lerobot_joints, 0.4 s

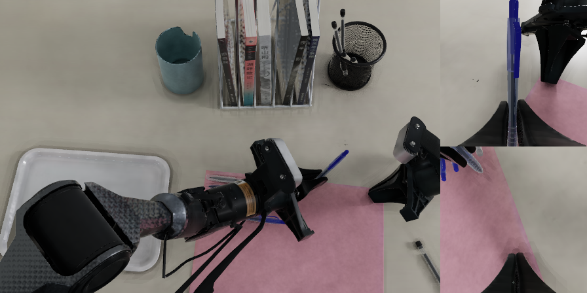R joints -18 119 -54 49 62 -110, 288 -241 15, -5 69 -72, 80 -40 -44, 0. L joints -50 125 -56 22 -43 -10, 298 -134 55, 38 -83 -40, -91 -41 -1, 7. Camera 3 -4 853, 40 2 -92, 1 -100 -2
{"right_j1.pos": -18.2, "right_j2.pos": 119.0, "right_j3.pos": -53.6, "right_j4.pos": 48.9, "right_j5.pos": 61.6, "right_j6.pos": -109.8, "right_grip.pos": 0, "left_j1.pos": -50.5, "left_j2.pos": 125.2, "left_j3.pos": -56.2, "left_j4.pos": 21.7, "left_j5.pos": -42.8, "left_j6.pos": -9.9, "left_grip.pos": 7}

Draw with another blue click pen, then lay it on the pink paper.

{"right_j1.pos": -18.1, "right_j2.pos": 119.4, "right_j3.pos": -53.4, "right_j4.pos": 48.6, "right_j5.pos": 60.6, "right_j6.pos": -109.8, "right_grip.pos": 0, "left_j1.pos": -54.1, "left_j2.pos": 124.3, "left_j3.pos": -51.6, "left_j4.pos": 19.7, "left_j5.pos": -47.3, "left_j6.pos": -7.3, "left_grip.pos": 0}
